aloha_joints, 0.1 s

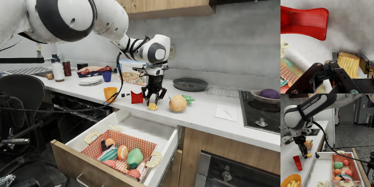R joints 12 47 -4 -70 9 111 126, 713 142 213, -12 7 -99, 86 -49 -14, 43. Camera 173 -346 551, 64 68 -36, 73 -69 -1
[0.213, 0.824, -0.067, -1.227, 0.149, 1.937, 2.204, 0.48]

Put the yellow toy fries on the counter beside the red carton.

[0.213, 0.825, -0.068, -1.225, 0.150, 1.936, 2.204, 0.10]
